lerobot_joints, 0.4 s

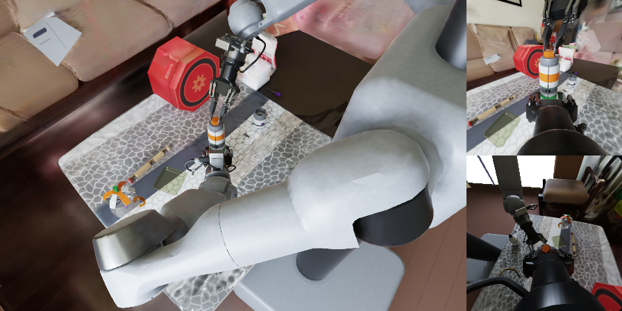R joints 35 51 -93 89 56 -10 -42, 461 -18 294, -7 58 -81, 99 13 0, 26. L joints 4 -49 87 -94 -63 -17 -20, 459 -16 155, 58 -67 -46, -76 -65 0, 56. Camera 28 449 992, 36 -46 -82, -79 -62 0
{"right_j1.pos": 35.4, "right_j2.pos": 51.2, "right_j3.pos": -93.2, "right_j4.pos": 89.3, "right_j5.pos": 55.7, "right_j6.pos": -9.6, "right_j7.pos": -42.1, "right_grip.pos": 30, "left_j1.pos": 4.0, "left_j2.pos": -49.2, "left_j3.pos": 86.8, "left_j4.pos": -94.4, "left_j5.pos": -63.4, "left_j6.pos": -17.1, "left_j7.pos": -20.0, "left_grip.pos": 64}

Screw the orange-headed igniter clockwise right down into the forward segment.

{"right_j1.pos": 35.2, "right_j2.pos": 50.4, "right_j3.pos": -92.9, "right_j4.pos": 90.8, "right_j5.pos": 57.2, "right_j6.pos": -11.9, "right_j7.pos": -39.3, "right_grip.pos": 0, "left_j1.pos": 4.0, "left_j2.pos": -49.2, "left_j3.pos": 86.8, "left_j4.pos": -94.3, "left_j5.pos": -63.5, "left_j6.pos": -17.1, "left_j7.pos": -20.0, "left_grip.pos": 17}
